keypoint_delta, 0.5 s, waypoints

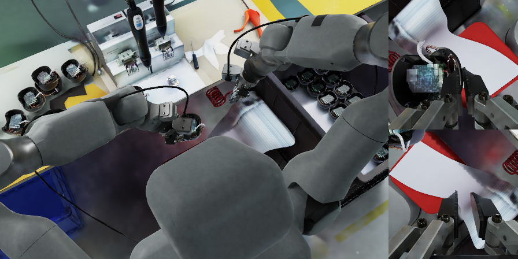R 118 962 614, -26 96 7, 26 0 97, 18. L -15 1008 504, 47 87 16, -5 20 -98, 4. Camera 1089, 0 88 47, 100 0 0

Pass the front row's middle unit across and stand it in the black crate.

R463502484500501490497501500 L534498507504499493508500484
